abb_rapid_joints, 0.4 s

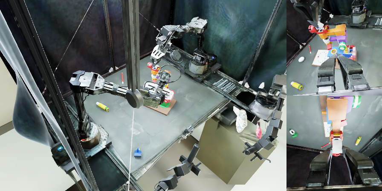R joints 5 17 -35 -13 104 -106, 5 -22 308, 21 7 -98, -33 95 0, 22. L joints -43 4 16 73 77 -91, -109 58 270, 61 -71 -35, -79 -55 -26, 0. Camera -682 661 1017, 54 -46 -71, -66 -75 0
T_ROB_R: MoveAbsJ [5.2,17.0,-34.5,-12.8,103.6,-106.3], vmax, fine, tool0;
T_ROB_R: g_MoveTo 21.8;
T_ROB_L: MoveAbsJ [-43.0,3.5,16.0,72.7,77.3,-91.2], vmax, fine, tool0;
T_ROB_L: g_MoveTo 0.0;

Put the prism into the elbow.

T_ROB_R: MoveAbsJ [5.7,17.3,-33.0,-14.7,102.6,-105.6], vmax, fine, tool0;
T_ROB_R: g_MoveTo 0.0;
